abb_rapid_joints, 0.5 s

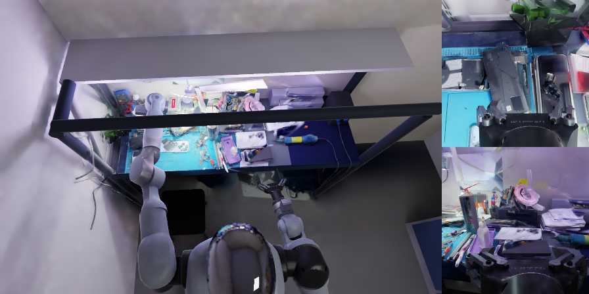R joints -106 73 31 129 14 -15 -1, 415 -211 121, 95 16 -28, 16 -99 -3, 102. L joints -6 -74 21 -16 -124 0 -81, 703 401 57, 5 33 -94, 100 -4 4, 77. Camera 9 39 1302, 42 -2 -91, -5 -100 0
T_ROB_R: MoveAbsJ [-106.2,73.0,30.9,128.8,14.1,-14.5,-1.1], vmax, fine, tool0;
T_ROB_R: g_MoveTo 101.8;
T_ROB_L: MoveAbsJ [-5.7,-73.8,21.2,-16.3,-123.5,0.2,-80.6], vmax, fine, tool0;
T_ROB_L: g_MoveTo 77.4;

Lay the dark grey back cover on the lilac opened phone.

T_ROB_L: MoveAbsJ [-4.1,-71.4,18.0,-20.3,-125.4,-9.2,-83.9], vmax, fine, tool0;
T_ROB_L: g_MoveTo 78.1;
